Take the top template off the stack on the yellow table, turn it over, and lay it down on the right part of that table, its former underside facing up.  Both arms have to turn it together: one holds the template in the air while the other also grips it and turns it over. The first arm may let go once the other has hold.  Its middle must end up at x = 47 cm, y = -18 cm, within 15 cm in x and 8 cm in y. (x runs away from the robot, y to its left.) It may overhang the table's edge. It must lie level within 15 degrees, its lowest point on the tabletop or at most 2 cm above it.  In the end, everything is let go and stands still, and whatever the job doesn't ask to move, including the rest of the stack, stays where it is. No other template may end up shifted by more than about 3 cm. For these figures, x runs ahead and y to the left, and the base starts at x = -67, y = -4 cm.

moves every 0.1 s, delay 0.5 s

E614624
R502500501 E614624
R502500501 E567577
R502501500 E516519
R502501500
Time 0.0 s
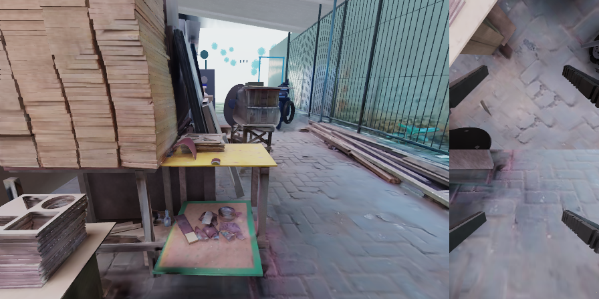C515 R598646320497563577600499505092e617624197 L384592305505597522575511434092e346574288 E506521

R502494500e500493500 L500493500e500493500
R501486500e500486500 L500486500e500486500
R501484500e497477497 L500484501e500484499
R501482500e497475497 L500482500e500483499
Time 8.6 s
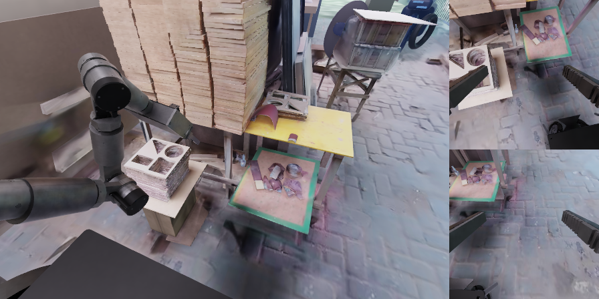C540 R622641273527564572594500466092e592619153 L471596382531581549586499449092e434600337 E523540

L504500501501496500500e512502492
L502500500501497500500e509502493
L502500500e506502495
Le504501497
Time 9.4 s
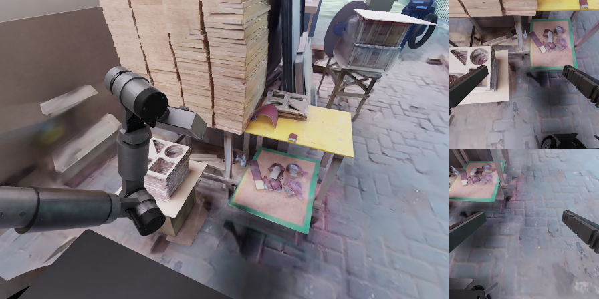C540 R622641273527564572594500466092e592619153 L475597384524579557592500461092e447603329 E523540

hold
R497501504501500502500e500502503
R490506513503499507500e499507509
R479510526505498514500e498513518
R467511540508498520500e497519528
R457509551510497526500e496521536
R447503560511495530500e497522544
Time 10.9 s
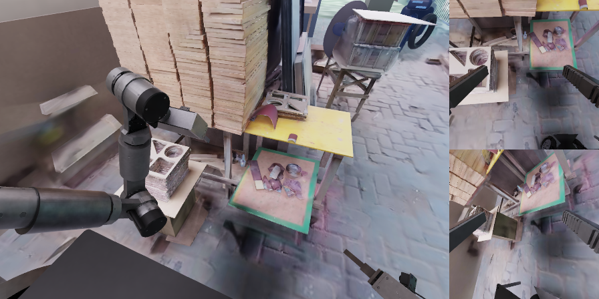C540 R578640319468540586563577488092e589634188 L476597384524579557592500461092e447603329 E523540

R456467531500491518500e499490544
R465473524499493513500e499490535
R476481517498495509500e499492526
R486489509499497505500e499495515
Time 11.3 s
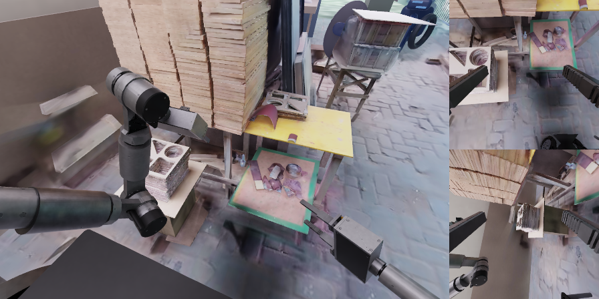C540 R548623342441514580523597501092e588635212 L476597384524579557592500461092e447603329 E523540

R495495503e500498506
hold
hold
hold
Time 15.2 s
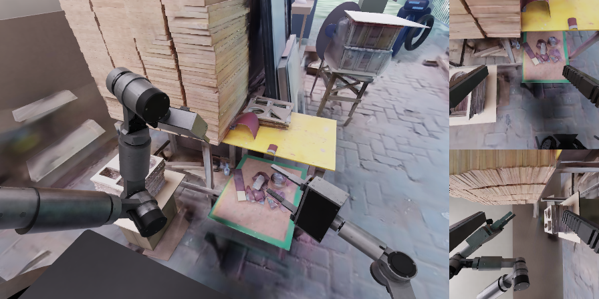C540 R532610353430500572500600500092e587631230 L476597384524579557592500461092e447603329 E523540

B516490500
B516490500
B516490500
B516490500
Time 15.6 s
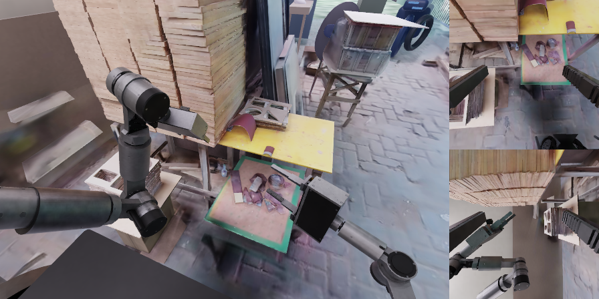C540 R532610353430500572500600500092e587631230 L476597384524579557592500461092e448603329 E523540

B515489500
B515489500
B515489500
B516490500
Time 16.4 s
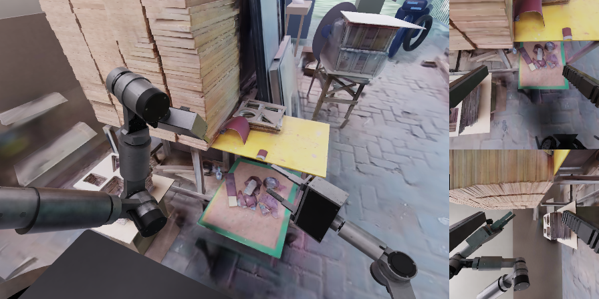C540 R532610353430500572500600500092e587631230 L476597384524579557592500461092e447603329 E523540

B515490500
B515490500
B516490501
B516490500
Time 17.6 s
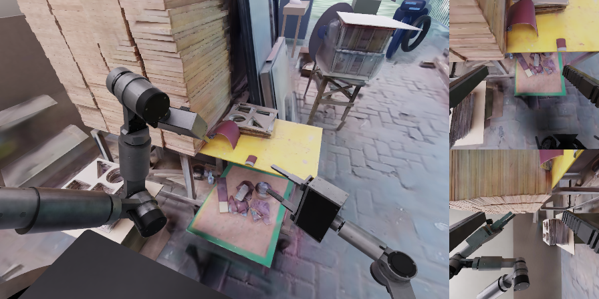C540 R532610353430500572500600500092e587631230 L476597384524579557592500461092e448603329 E523540

B516490500
B516490500
B515490500
B515490501
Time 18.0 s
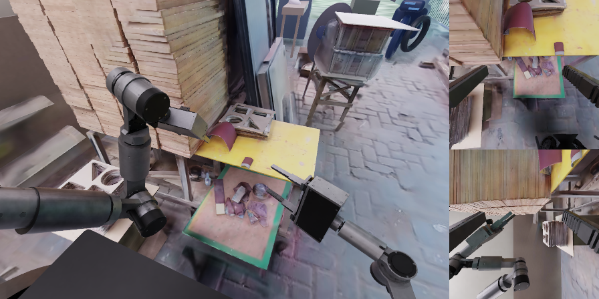C540 R532610353430500572500600500092e587631230 L476597384524579557592500461092e447603329 E523540

B515490500
B516490500
B516490500
B516490500
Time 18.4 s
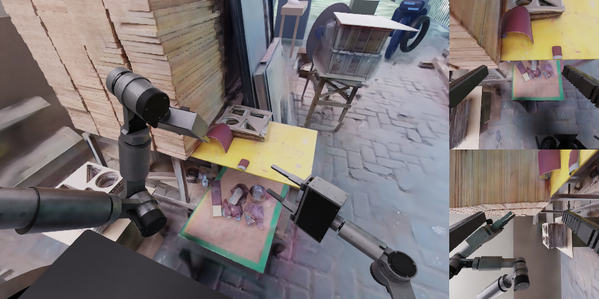C540 R532610353430500572500600500092e587631230 L476597384524579557592500461092e447603329 E523540

B516490500
B515490500
B515490500
B515489500
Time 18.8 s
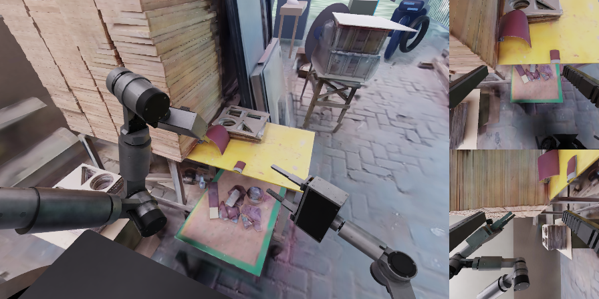C540 R532610353430500572500600500092e587631230 L476597384524579557592500461092e447603329 E523540

B516489500
B516489500
B516490500
B516490500
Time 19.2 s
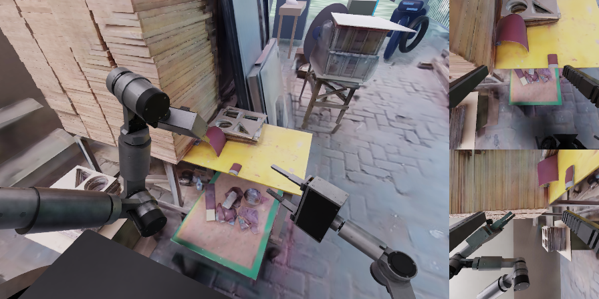C540 R532610353430500572500600500092e587631230 L476597384524579557592500461092e448603329 E523540

B515490500
B515490500
B515490500
B516490500
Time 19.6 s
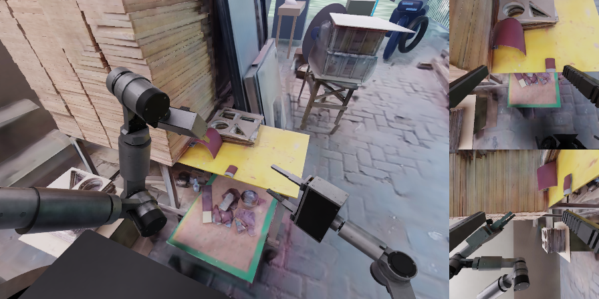C540 R532610353430500572500600500092e587631230 L476597384524579557592500461092e447603329 E523540

B516490500
B516490500
B516490500
B515490501
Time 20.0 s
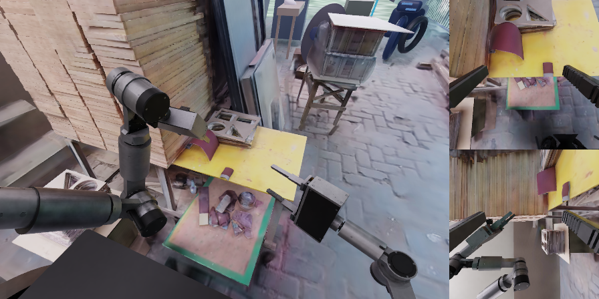C540 R532610353430500572500600500092e587631230 L476597384524579557592500461092e448603329 E523540

B515490500
B515490500
B516490500
B516489500
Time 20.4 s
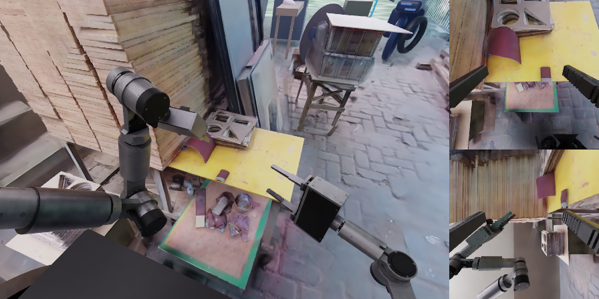C540 R532610353430500572500600500092e587631230 L476597384524579557592500461092e447603329 E523540

B516489500
B516489500
B516490500
B515490500
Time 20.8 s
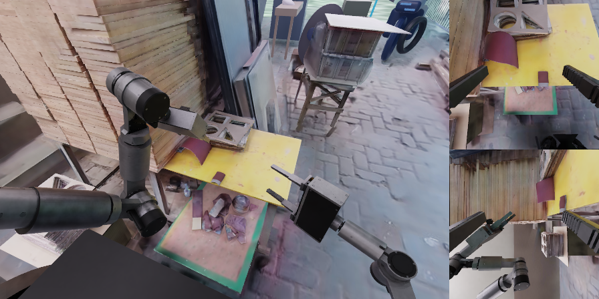C540 R532610353430500572500600500092e587631230 L476597384524579557592500461092e448603329 E523540

B515490500
B515490500
B516490500
B516490500
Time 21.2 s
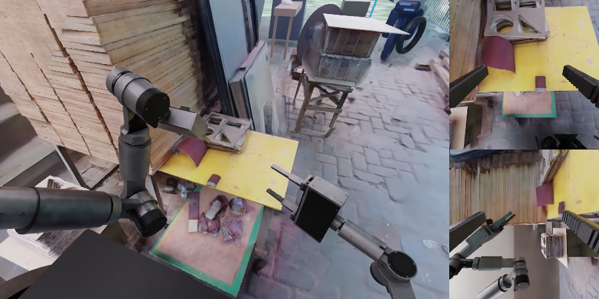C540 R532610353430500572500600500092e587631230 L476597384524579557592500461092e447603329 E523540

B516490500
B516490500
B515490500
B515490501
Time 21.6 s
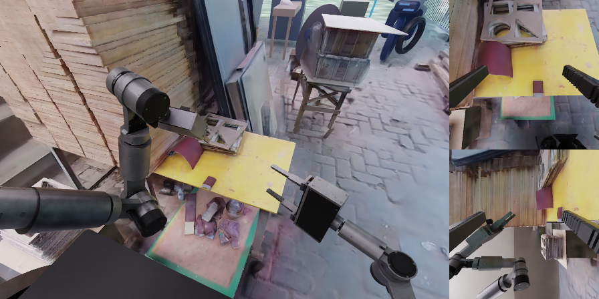C540 R532610353430500572500600500092e587631230 L476597384524579557592500461092e448603329 E523540

B515490501
B516490500
B516489500
B516489500
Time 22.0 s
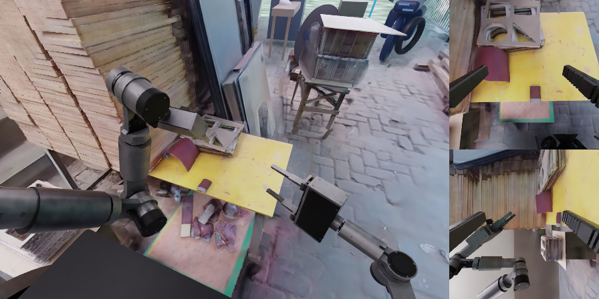C540 R532610353430500572500600500092e587631230 L476597384524579557592500461092e447603329 E523540

B516489500
B515490500
B515490500
B515490500
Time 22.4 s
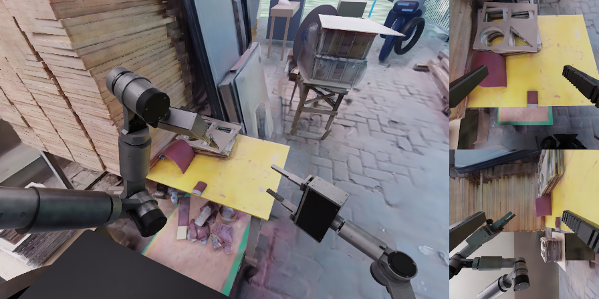C540 R532610353430500572500600500092e587631230 L476597384524579557592500461092e448603329 E523540

B516490500
B516490500
B516490500
B516490500
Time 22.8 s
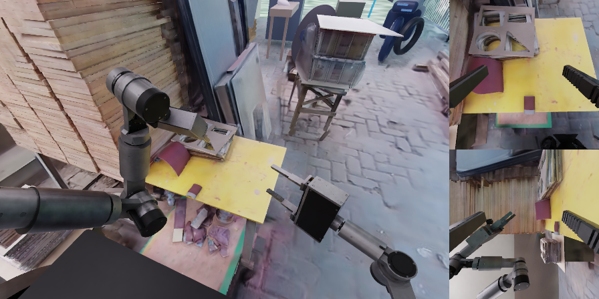C540 R532610353430500572500600500092e587631230 L476597384524579557592500461092e448603329 E523540

B515490500
B515490500
B515490500
B516490500
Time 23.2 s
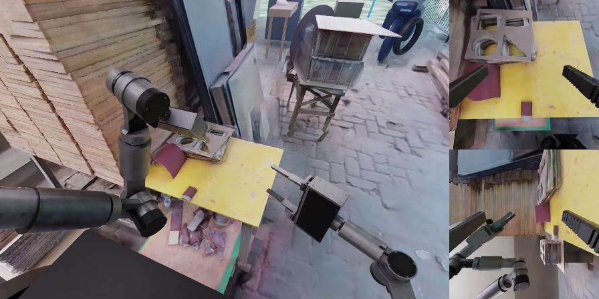C540 R532610353430500572500600500092e587631230 L476597384524579557592500461092e447603329 E523540

B516489500
B516489500
B516489500
B516490500
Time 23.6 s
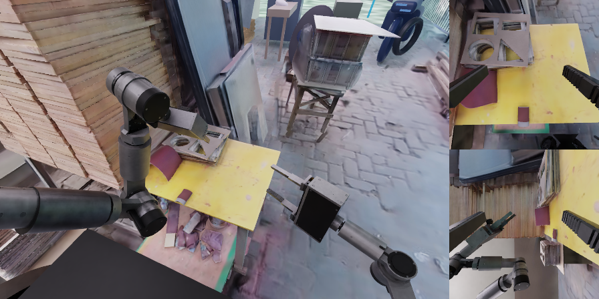C540 R532610353430500572500600500092e587631230 L476597384524579557592500461092e448603329 E523540

B515490500
B515490500
B515490500
B516490500
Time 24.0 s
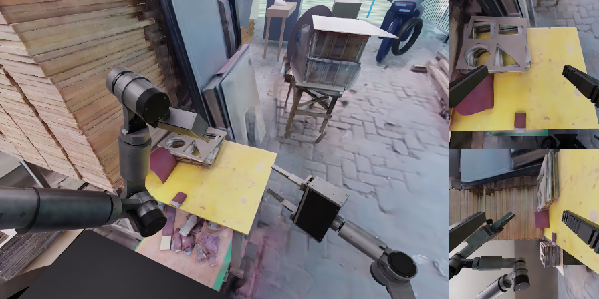C540 R532610353430500572500600500092e587631230 L476597384524579557592500461092e447603329 E523540

B512492500
B507495500
hold
hold
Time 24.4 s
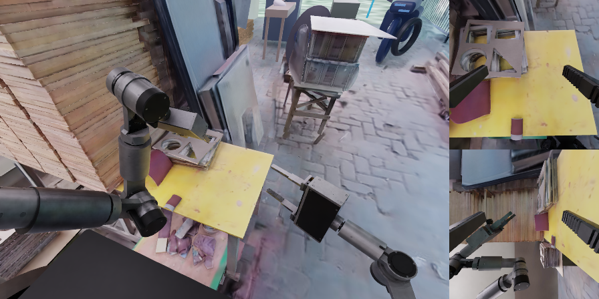C540 R532610353430500572500600500092e587631230 L476597384524579557592500461092e447603329 E523540

hold
L497502504499499500460
L493504508498500501460
L488508514495501502460
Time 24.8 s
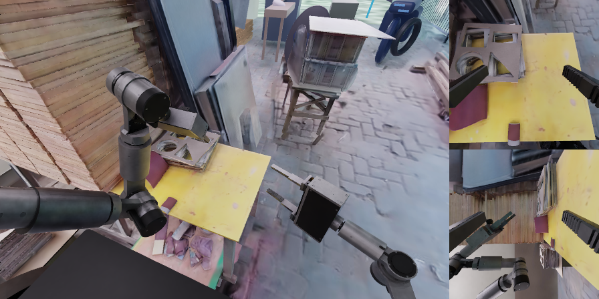C540 R532610353430500572500600500092e587631230 L476597384524579557592500461092e447603329 E523540

L483512520493501503466
L480514524492501504479
L479517526491501504492
L479518527491501504500
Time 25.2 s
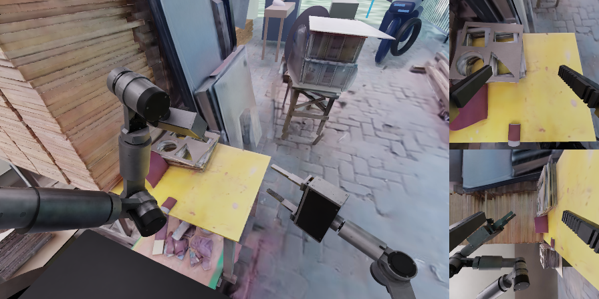C540 R532610353430500572500600500092e587631230 L474599385523580556592500461069e446603330 E523540

L478519526491501504500
L479522524491501504500
L481524523491501504500
L485525518493501504500
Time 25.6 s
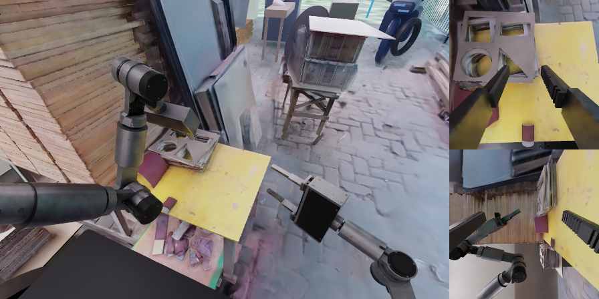C540 R532610353430500572500600500092e587631230 L466606395519587545591501460037e440600334 E523540

L488525514494501503500
L493519508497500501500
L498512503
L500507501
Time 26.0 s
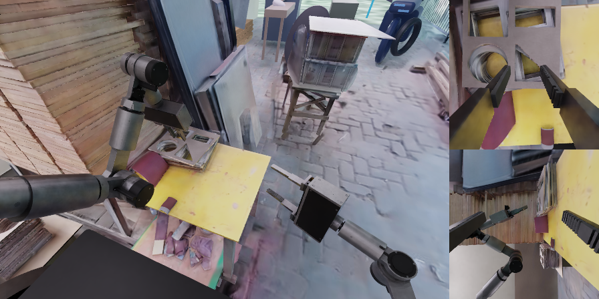C540 R532610353430500572500600500092e587631230 L457616406514594531591500458036e433597339 E523540

hold
hold
hold
L500501500
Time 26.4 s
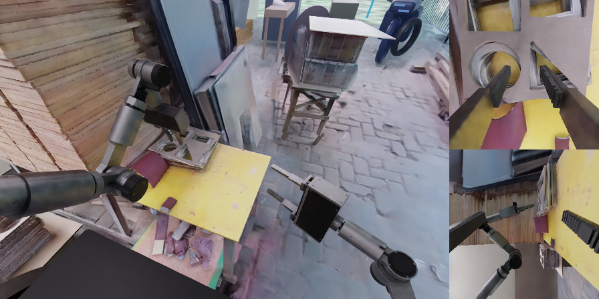C540 R532610353430500572500600500092e587631230 L454624410512595527590500457036e430596340 E523540

L500504500
L500508500499501500500
L499511501
L499511501
L500511500
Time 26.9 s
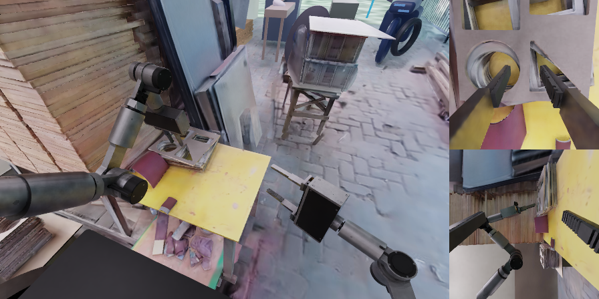C540 R532610353430500572500600500092e587631230 L454625410513595527590500457036e430597340 E523540

L500509500
L500506500
L500502499
L500501499
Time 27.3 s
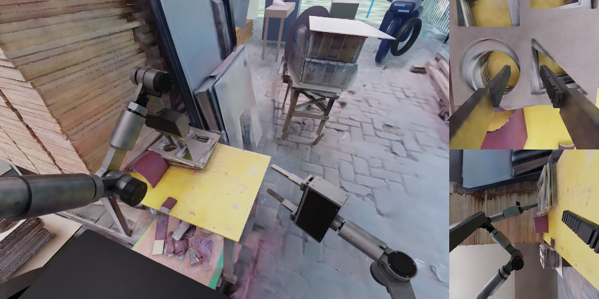C540 R532610353430500572500600500092e587631230 L454629410513596526590500456036e429599339 E523540

L500500500
hold
hold
L500500500500500501464
